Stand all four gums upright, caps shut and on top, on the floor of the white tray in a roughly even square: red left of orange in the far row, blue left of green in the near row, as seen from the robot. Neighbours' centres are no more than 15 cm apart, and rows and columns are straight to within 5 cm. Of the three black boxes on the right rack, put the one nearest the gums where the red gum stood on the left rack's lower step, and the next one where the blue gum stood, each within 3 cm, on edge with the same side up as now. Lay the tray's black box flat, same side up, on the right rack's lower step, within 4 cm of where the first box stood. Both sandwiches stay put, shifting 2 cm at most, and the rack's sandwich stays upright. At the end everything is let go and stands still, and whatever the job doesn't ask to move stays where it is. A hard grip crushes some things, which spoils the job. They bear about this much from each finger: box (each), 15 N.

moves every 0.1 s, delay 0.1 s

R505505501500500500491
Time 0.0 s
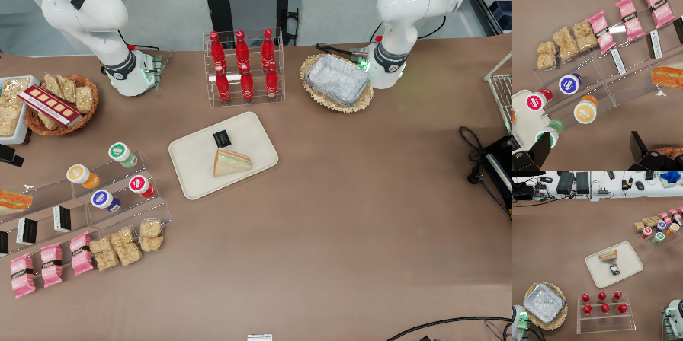C567 R355634319507599508401506508089e362564432

R510510502500500500491
R525524504499496500494
R539536505498493501500
R554550508496486501500
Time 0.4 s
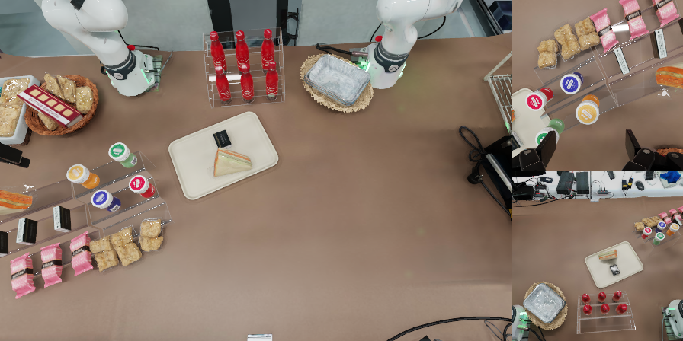C567 R359638319507599508400506506080e363564432

R563558512495481502500
R566562516494475503500
R565563518493472504500
R561561518493473504500
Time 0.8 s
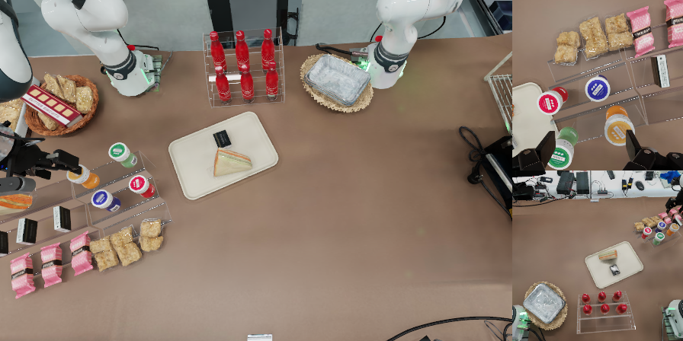C567 R379656320505600506401506487080e366564433

R557559517493474504500
R548551514495480503500
R540545509496486502500
R527532504497492501500
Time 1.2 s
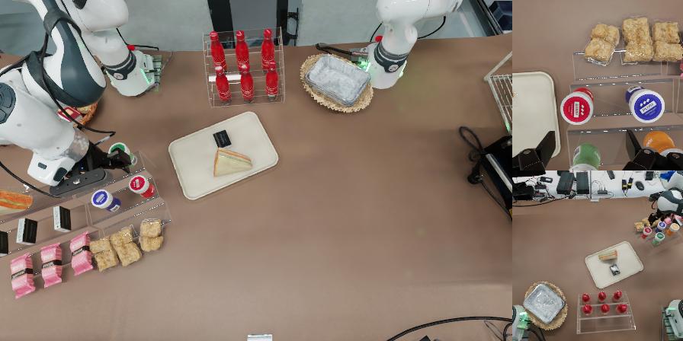C567 R399674325501600502407502464080e369564432

R517522499497495501500
R507511497498498501500
R501504496
R499500496
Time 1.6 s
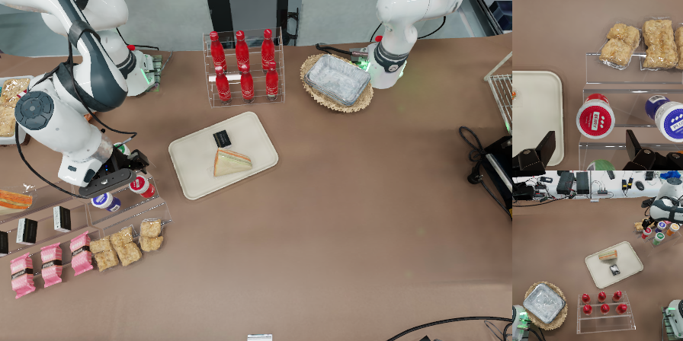C567 R405681326501600502409502459080e371565430

R499499496
R499499496
R499499496
R499499497
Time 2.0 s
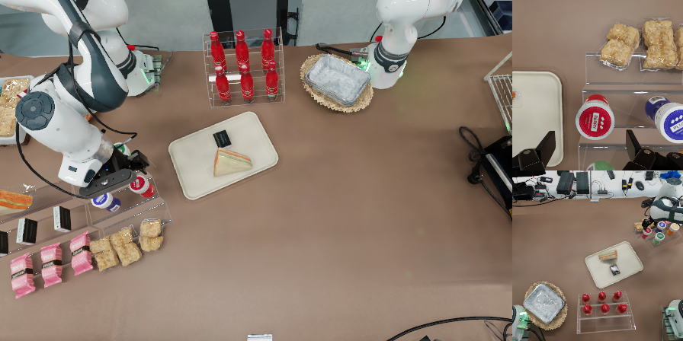C567 R405681326501600501409501459080e371565430

hold
hold
hold
hold
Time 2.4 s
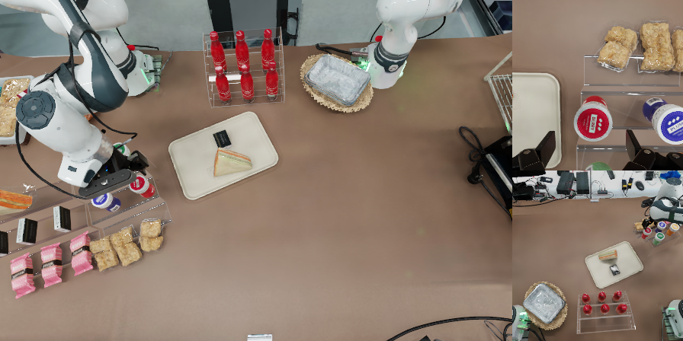C567 R405681325500600500409500459080e371565430

hold
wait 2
R499507500
R499515500
R498527500
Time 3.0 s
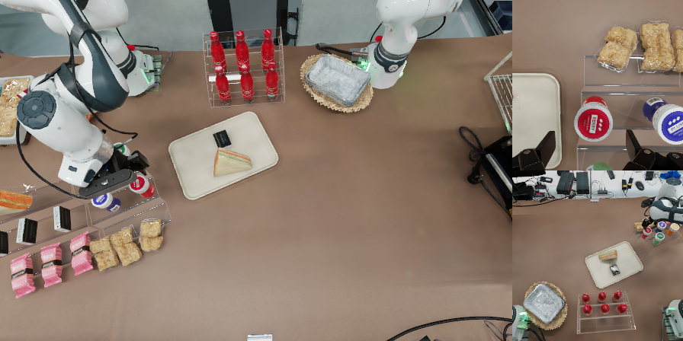C567 R405682325500600500409500459080e371565429

R498536500
R498536500
R499531500
R499522500
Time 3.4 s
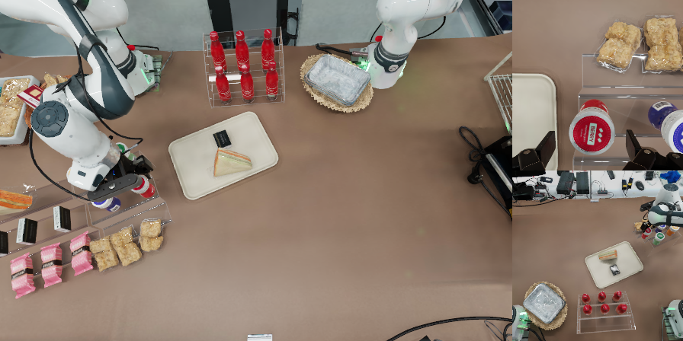C567 R405690325500600500409500459080e372567426

R499514499
R499508499
R499505500
R499504500
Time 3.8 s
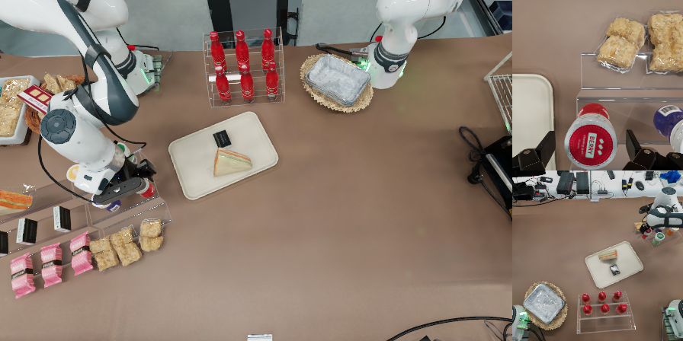C567 R405695325500600500409500459080e372568423

R498503500
R498503500500500500460
R498503500500500500460
R498503500500500500460
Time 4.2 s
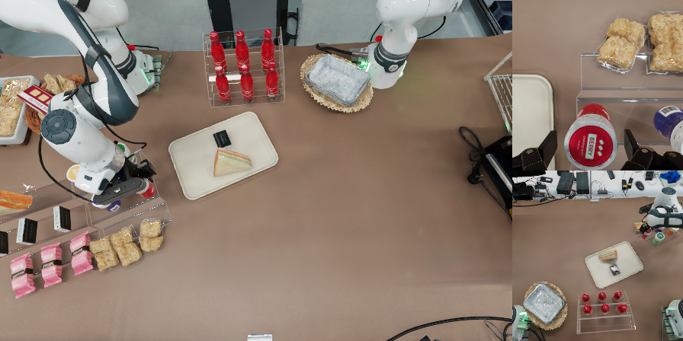C567 R405695325500600500409500459072e372568423

R498502500500500500460
R498501500500500500460
R498501500500500500460
R498501500500500500460
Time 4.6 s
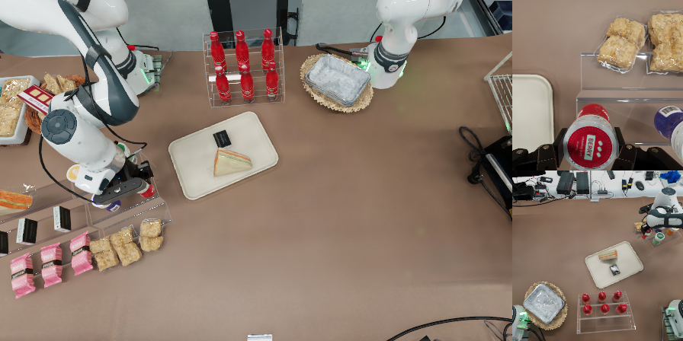C567 R405695325500600500409500459056e372568423

R498501500
R498501500
R498501500
R499501500
R499495501
R500488501
R513478510
R526469518
R549466533500496500490
R567466547501493501490
R579470557501489501490
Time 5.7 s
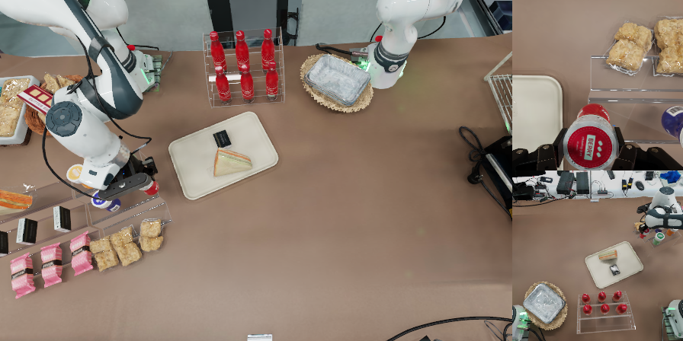C567 R412691328501600499410500457056e373567426

R581474561501487501490
R578477561501485501490
R575479559501485501490
R573483557502484501490
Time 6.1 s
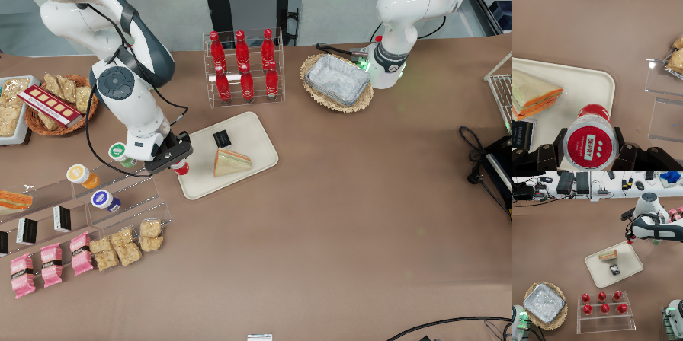C567 R437686343501600498417500444056e377565432

R574485555502484501490
R575490553502484501490
R578495551501484502490
R578508548502486502490
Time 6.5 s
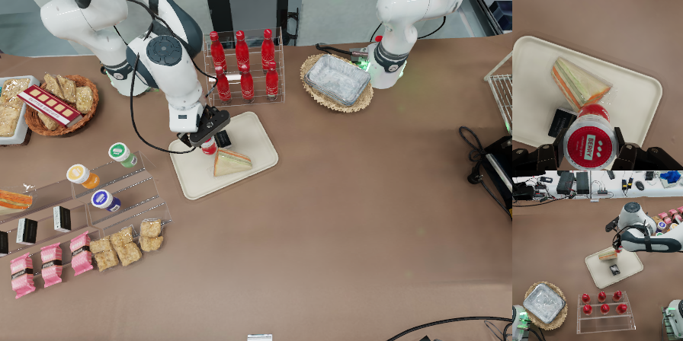C567 R460684360501600498428500431056e381565435

R579519547502488502490
R570534539503492501490
R563545532503496501490
R549550520
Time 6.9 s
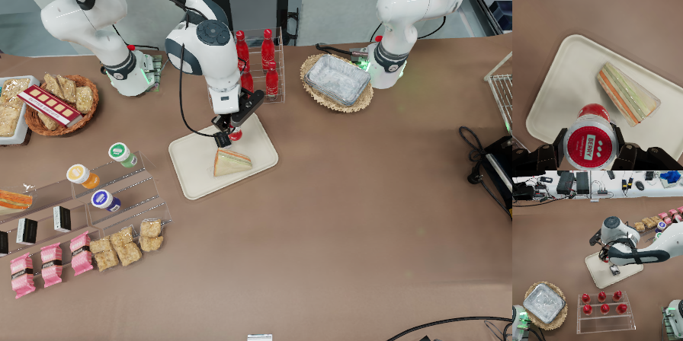C567 R480691375500600498437499422056e388569430

R537551512
R526544504
R519536499
R514526497
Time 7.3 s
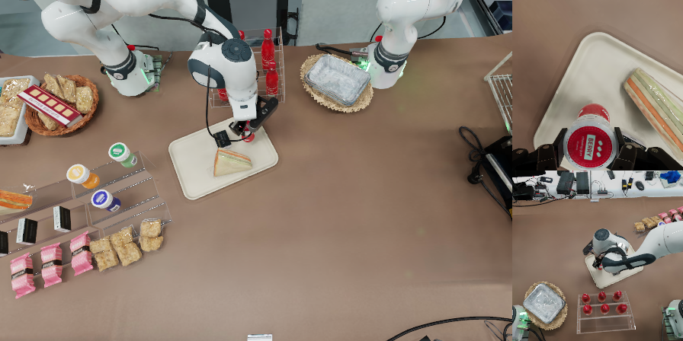C567 R488707380500600501438500422056e396576421

R512518496
R511511497
R510507498
R510503498
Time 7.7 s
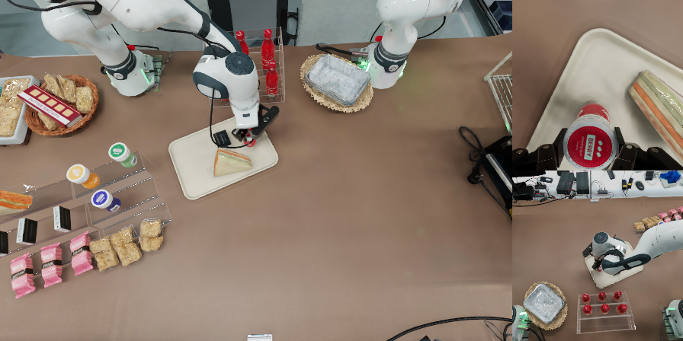C567 R489715380500600501438501422056e399580417

R509501498
R509500498
R509500497
R509499497
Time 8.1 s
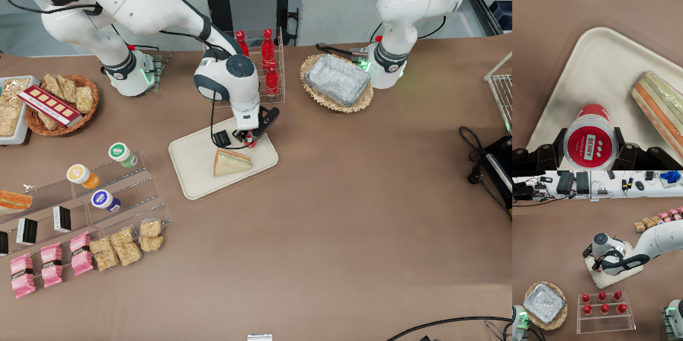C567 R489717380500600501438501422056e400581416

R509498497
R509497498
R508496498
R507497499
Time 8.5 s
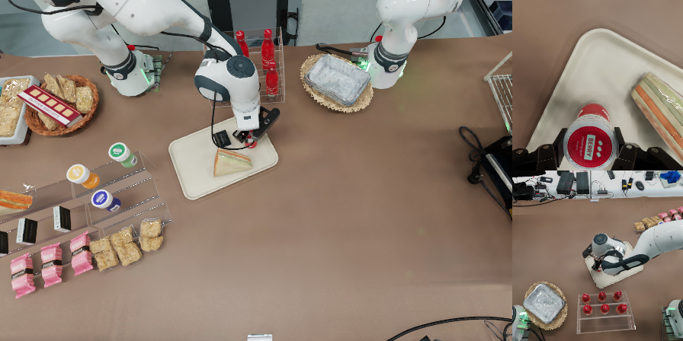C567 R490718379500600501437501422056e401581416

R504497499
hold
R498499500
R497500500
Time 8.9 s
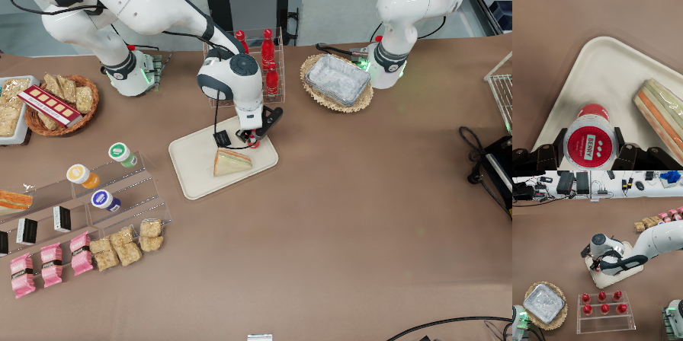C567 R492717379501600500437500422056e402582416

R497500500
R498500501
hold
hold
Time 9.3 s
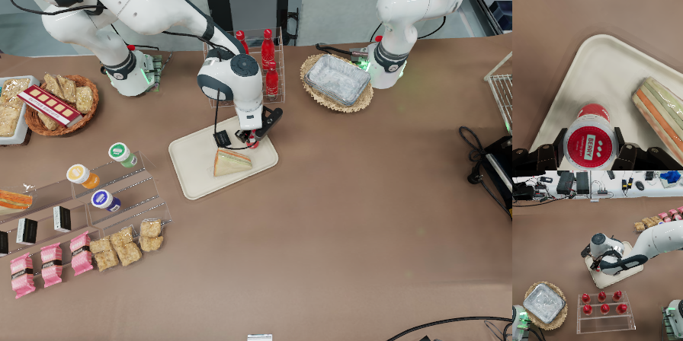C567 R492717379500600500437500422056e402582416

hold
R501502500
R503505499
R503504499500499500514
R503504499500500500509
R503502499500500499509
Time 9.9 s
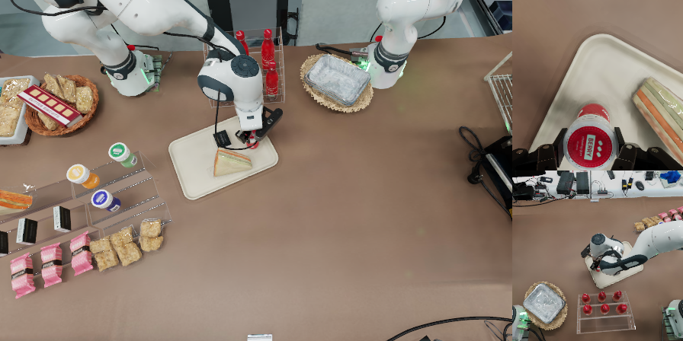C567 R492718379500600500437500422059e402582416

R502501499
hold
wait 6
R501493500
R501486500
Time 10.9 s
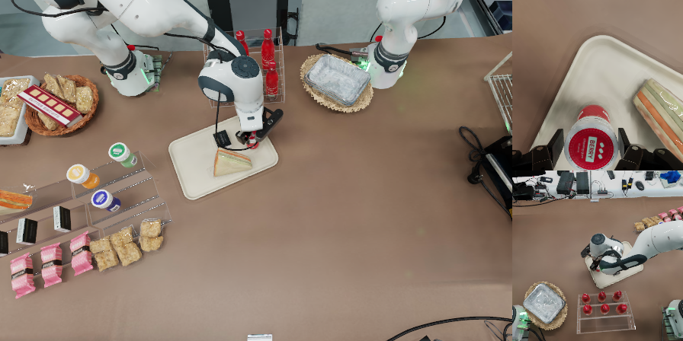C567 R492718378500600500437500422064e402582415

R497465498
R491445497
R472427491
R453417486
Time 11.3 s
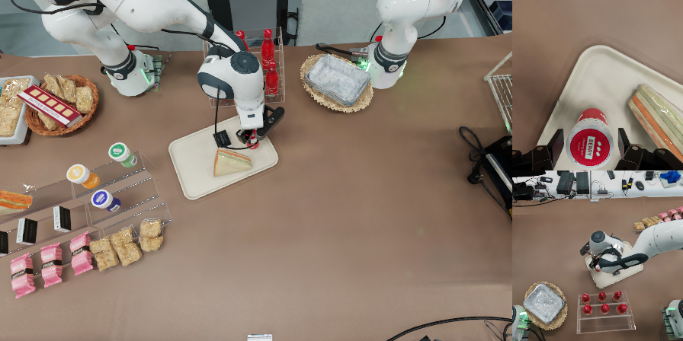C567 R493711376501600499437500423064e400580418

R432424478502501502491
R416436475503503503491
R406454474504505504494
R403466475505506504500
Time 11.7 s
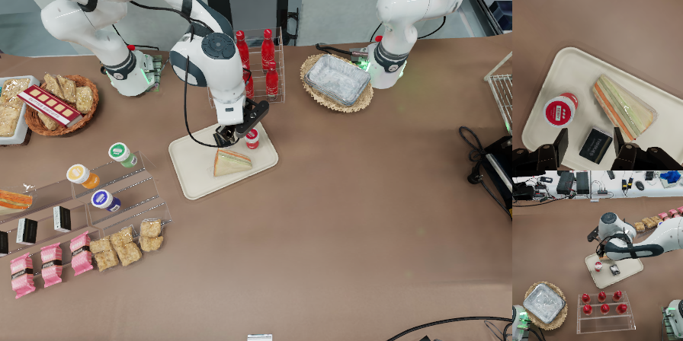C567 R478689365500600499434500425055e389571426

R403476474506508503500
R404481474507509503500
R406483474507510503500
R409484474507511502500
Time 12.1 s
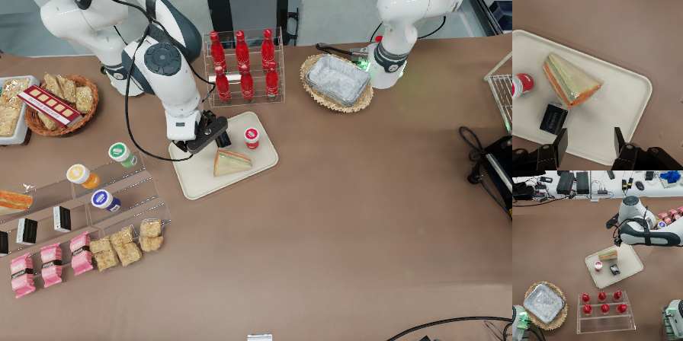C567 R450682352496600503427499431056e380566432

R412484474508512502500
R414484474508512502500
R416483473508512502500
R419482470508512501500
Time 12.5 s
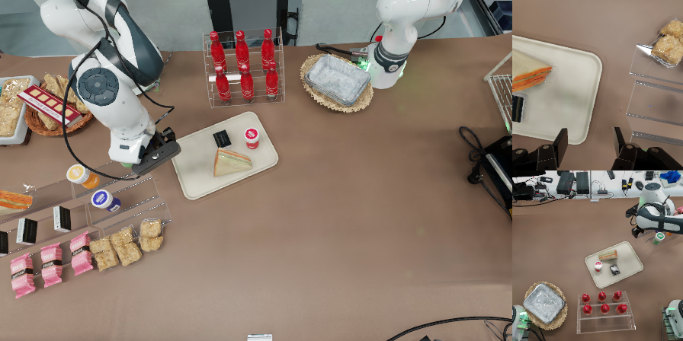C567 R421679340493599508418499442056e374565433

R420481468508512501500
R420482465508511502500
R421485462508510502500
R421487459508509502500
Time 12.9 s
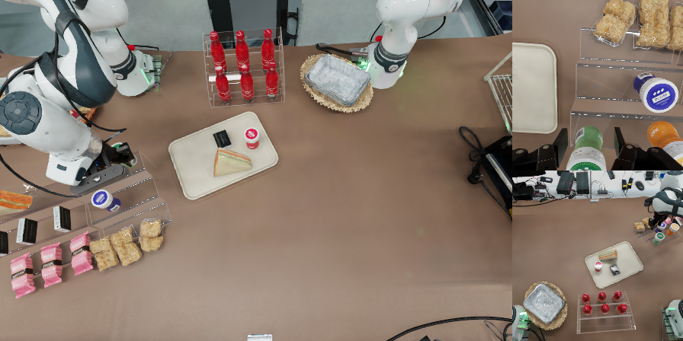C567 R395673330493599514411500455056e370565429

R421489457507509502500
R420490456507508502500
R420496456507506502500
R420501455507505501500
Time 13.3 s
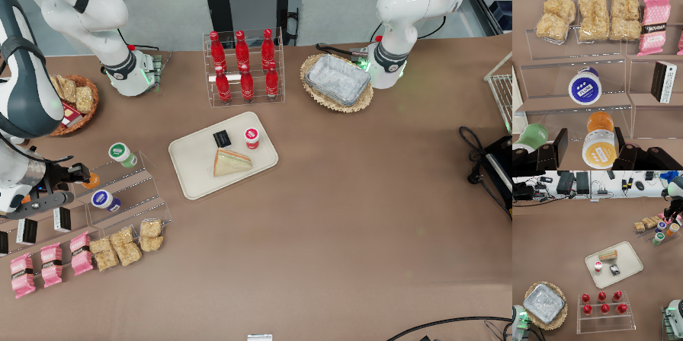C567 R369670317492598519406499466056e366569419

R428517458506502500500
R436531461505500499500
R457544472504499499500
R475551481503498499500
